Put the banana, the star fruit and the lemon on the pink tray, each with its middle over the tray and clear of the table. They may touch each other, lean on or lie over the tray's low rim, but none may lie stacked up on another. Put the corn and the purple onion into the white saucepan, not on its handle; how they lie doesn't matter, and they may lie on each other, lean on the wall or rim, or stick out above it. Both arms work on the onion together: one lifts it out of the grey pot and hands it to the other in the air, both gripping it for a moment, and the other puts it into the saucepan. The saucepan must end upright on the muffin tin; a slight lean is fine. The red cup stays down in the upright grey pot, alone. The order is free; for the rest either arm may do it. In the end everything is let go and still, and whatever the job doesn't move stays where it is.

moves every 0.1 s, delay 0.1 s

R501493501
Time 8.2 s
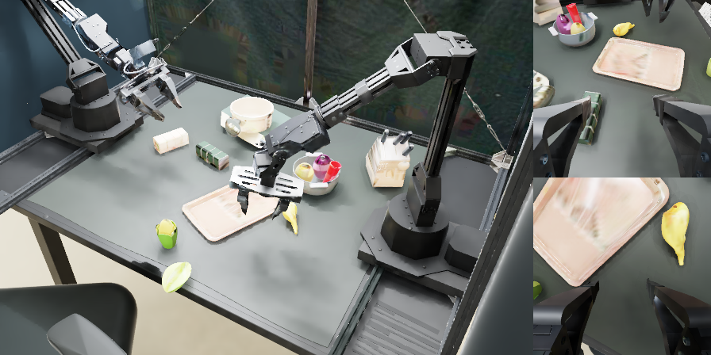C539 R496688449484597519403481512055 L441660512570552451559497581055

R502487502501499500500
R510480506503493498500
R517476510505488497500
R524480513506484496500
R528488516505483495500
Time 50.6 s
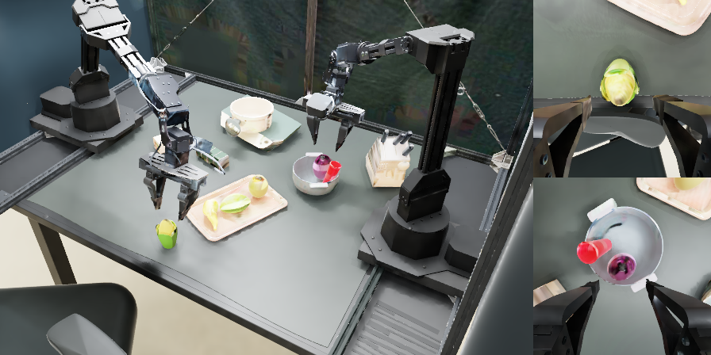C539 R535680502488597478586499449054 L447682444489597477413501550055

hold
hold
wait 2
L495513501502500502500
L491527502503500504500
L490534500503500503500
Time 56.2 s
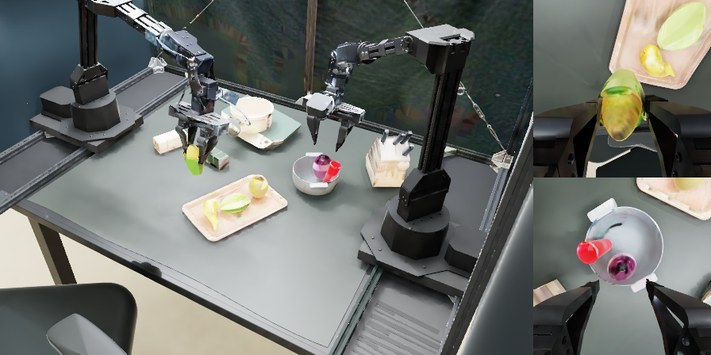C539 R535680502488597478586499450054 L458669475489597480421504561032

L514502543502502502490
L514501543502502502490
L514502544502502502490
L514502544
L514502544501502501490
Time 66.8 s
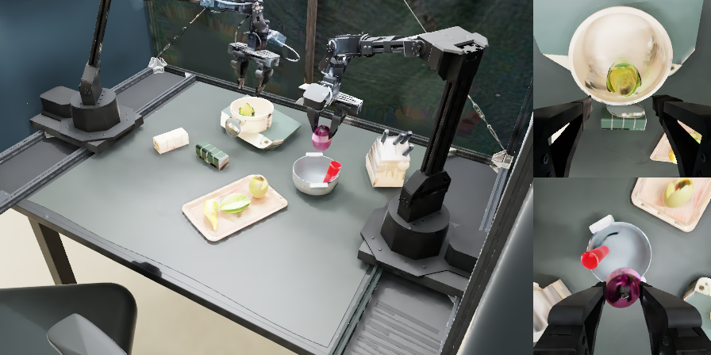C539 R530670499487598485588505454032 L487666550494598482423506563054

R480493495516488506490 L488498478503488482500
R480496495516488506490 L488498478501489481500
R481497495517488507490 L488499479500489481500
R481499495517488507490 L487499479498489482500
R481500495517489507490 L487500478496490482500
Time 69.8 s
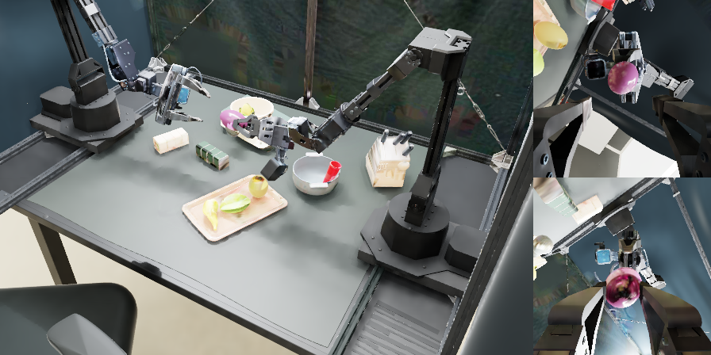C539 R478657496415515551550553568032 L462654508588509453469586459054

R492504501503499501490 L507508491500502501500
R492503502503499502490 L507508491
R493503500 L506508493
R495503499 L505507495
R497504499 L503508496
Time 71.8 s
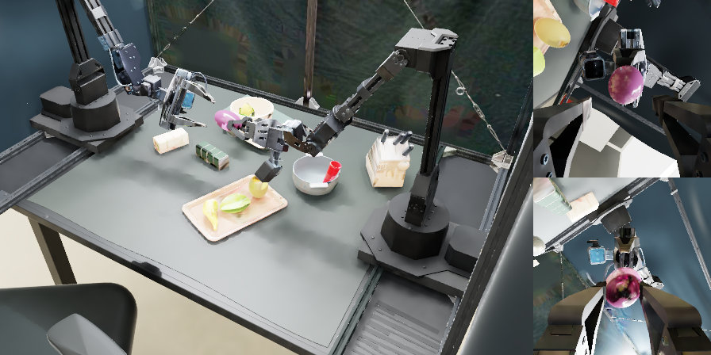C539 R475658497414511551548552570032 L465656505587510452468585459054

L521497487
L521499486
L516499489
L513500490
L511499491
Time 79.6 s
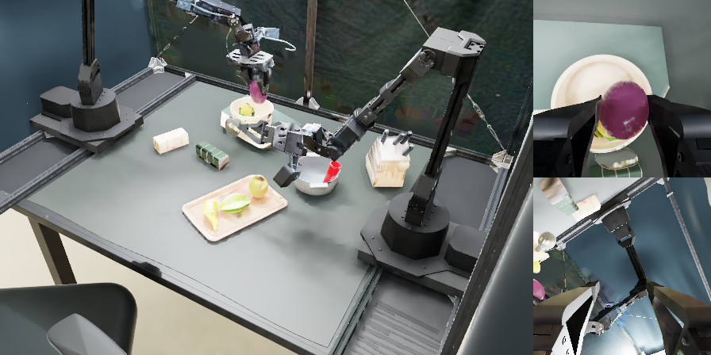C539 R485657491414511550548552571054 L494670554529596499432521571034

L498524506
L497525505
L497523505
L497520505
L497518505
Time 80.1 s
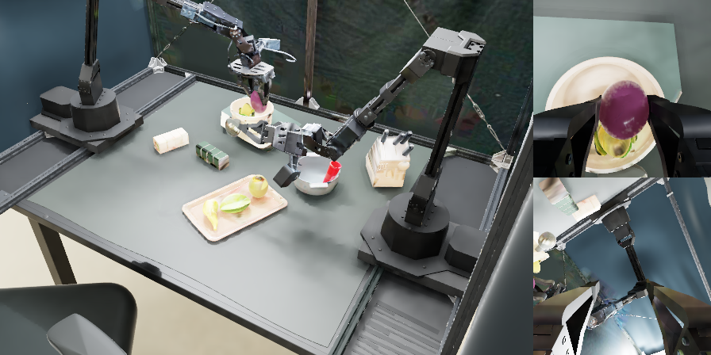C539 R485657491414511550548552571054 L495678554528596500432520571034

L496515506
L496513505
L496512506
L496512506
L496510505
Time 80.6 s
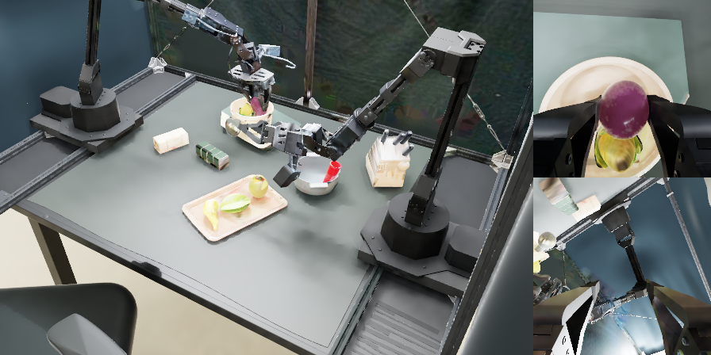C539 R485657491414511550548552571054 L495682554528596500433520571034

L496508506
L496506505
L496502505
L496501506
L496501506500499501514
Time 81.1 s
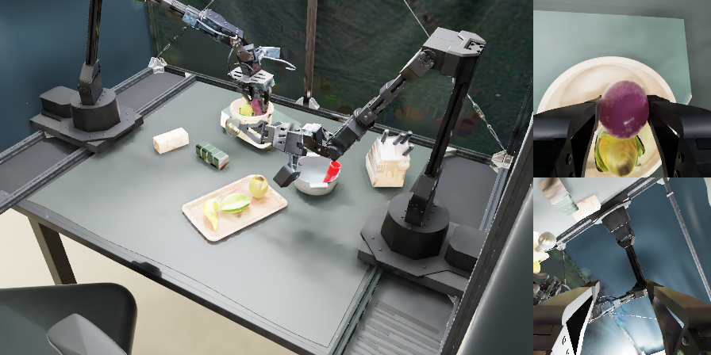C539 R485657491414511550548552571054 L495684554527596500433520571034

L497501505500500501511
L497501505500500501509
L497501506
L497501505
L497501505
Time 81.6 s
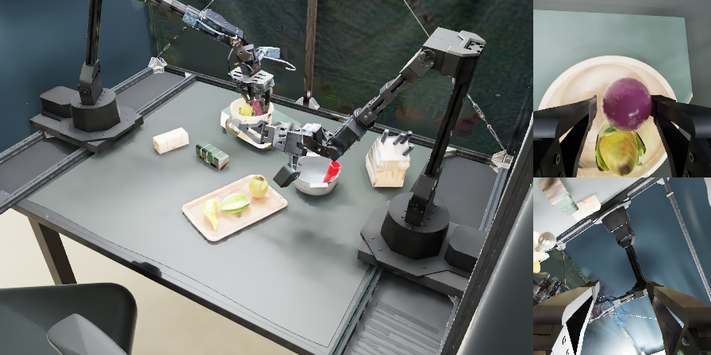C539 R485657491414511550548552571054 L494684554527596500433519572044

L498501505
L498501503
hold
hold
hold
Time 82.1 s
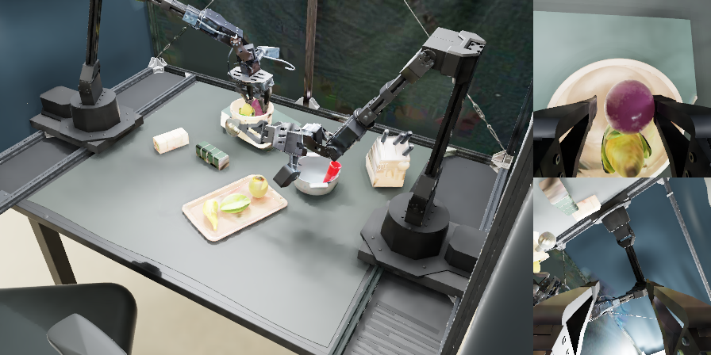C539 R485657491414511550548552571054 L494684556526596500432519571044

hold
L499491500
L499482500500500499500
L497470499
L497461500
L499456499
L501454500
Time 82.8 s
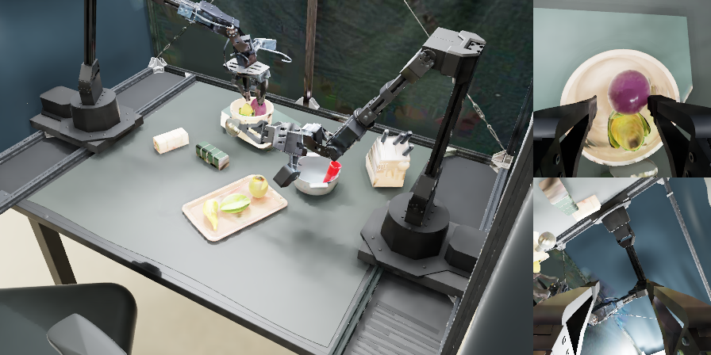C539 R485657491414511550548552571054 L491676556525597500432518571044

L506456500500499498511
L511458500499499498511
L512466500499499498507
L510473500
L508483499
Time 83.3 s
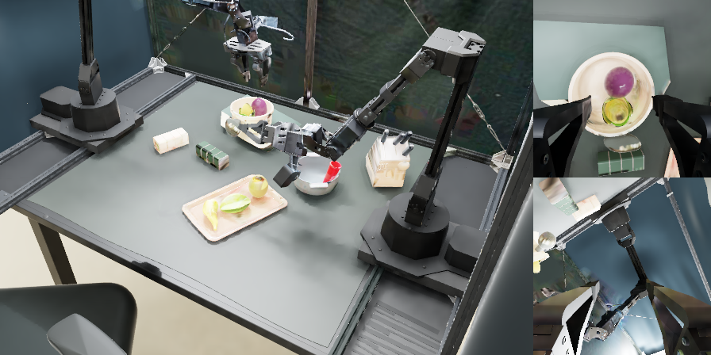C539 R485657491414511550548552571054 L492661556525597499432519570054

L506490500
L505493500
L505494500
L505494500
L504495500
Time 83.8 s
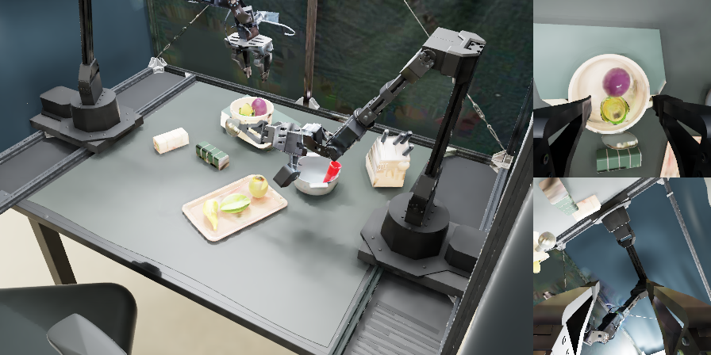C539 R485657491414511550548552571054 L493659556526597499432519570054

L503496500
L502499499
L502499499
L501500499
hold
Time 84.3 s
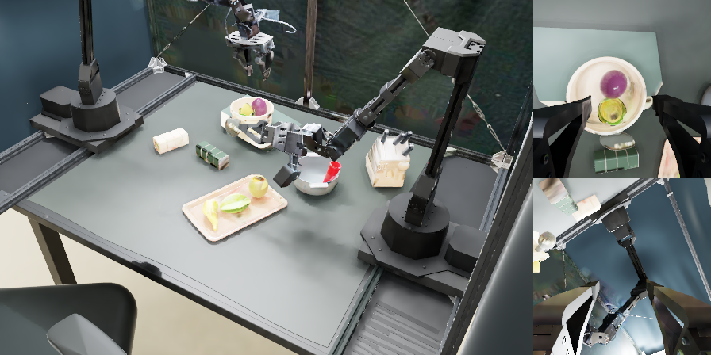C539 R485657491414511550548552571054 L494658556527596499432520570054

hold
hold
hold
hold
hold
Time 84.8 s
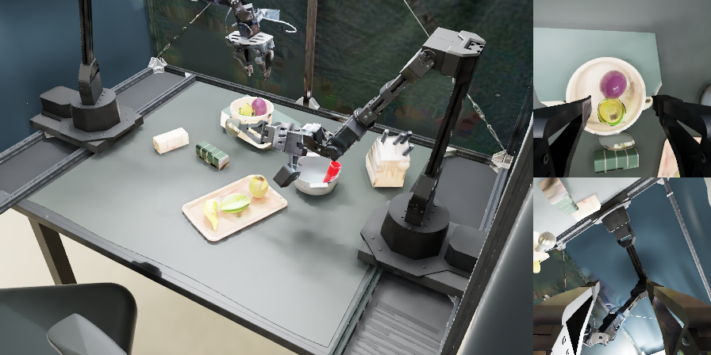C539 R485657491414511550548552571054 L494658556527596499432520570054

hold
hold
hold
hold
hold
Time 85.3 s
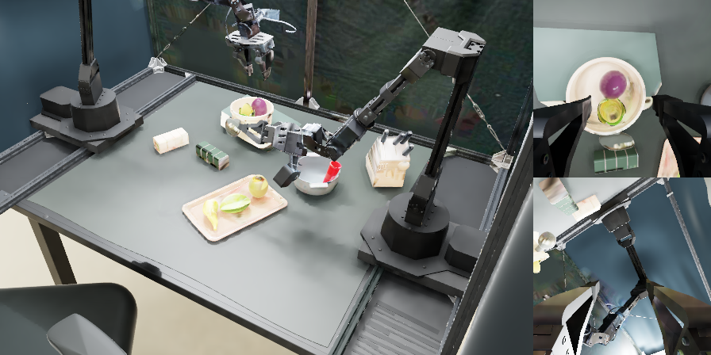C539 R485657491414511550548552571054 L494658556527596499432520570054

hold
hold
hold
hold
hold
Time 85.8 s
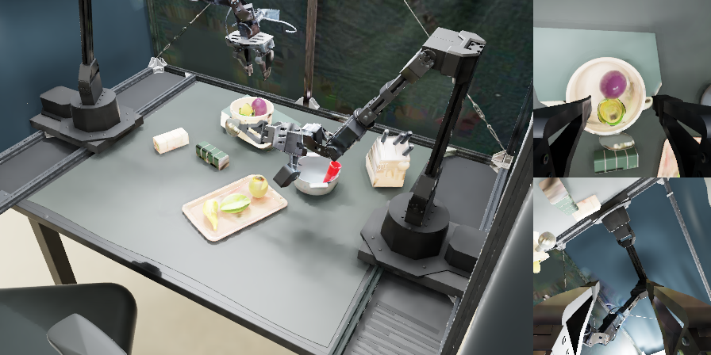C539 R485657491414511550548552571054 L494658556527596499432520570054

done
